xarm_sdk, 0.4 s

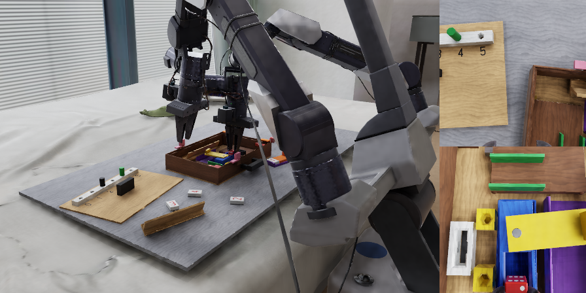R 340 5 56, 0 13 -99, 100 -2 0, 14. L 375 173 130, 18 2 -98, 12 -99 0, 29. Camera -256 941 436, 54 -78 -32, -82 -57 0
right.set_servo_cartesian([340.4, 5.5, 55.8, -179.9, -7.5, 88.8])
right.set_gripper_position(127)
left.set_servo_cartesian([375.0, 172.9, 130.0, -179.9, -10.3, 6.7])
left.set_gripper_position(260)

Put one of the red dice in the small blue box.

right.set_servo_cartesian([340.9, 4.1, 55.8, -179.9, -7.6, 88.7])
right.set_gripper_position(237)
left.set_servo_cartesian([374.9, 172.7, 130.0, -179.9, -10.3, 6.8])
left.set_gripper_position(263)
